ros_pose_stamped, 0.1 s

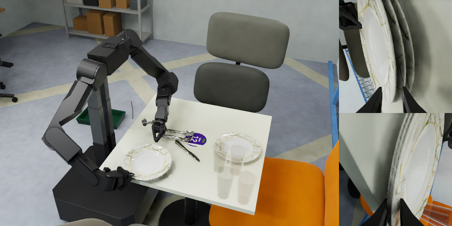R 288 -397 24, 26 85 -47, 14 44 89, 14. L 314 -140 66, 8 -85 -53, -2 53 -85, 22. Camera 880 -1459 1221, -29 77 -56, 94 35 0
right_pose: {position: {x: 0.2878, y: -0.3969, z: 0.0242}, orientation: {x: 0.129, y: 0.846, z: 0.512, w: 0.076}}
right_gripper: {position: 0.0136}
left_pose: {position: {x: 0.3136, y: -0.1402, z: 0.0661}, orientation: {x: -0.027, y: 0.873, z: -0.486, w: 0.033}}
left_gripper: {position: 0.0222}

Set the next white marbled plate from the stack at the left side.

right_pose: {position: {x: 0.2878, y: -0.3967, z: 0.0243}, orientation: {x: 0.128, y: 0.846, z: 0.512, w: 0.076}}
right_gripper: {position: 0.0000}
left_pose: {position: {x: 0.3137, y: -0.1466, z: 0.0615}, orientation: {x: -0.028, y: 0.874, z: -0.485, w: 0.029}}
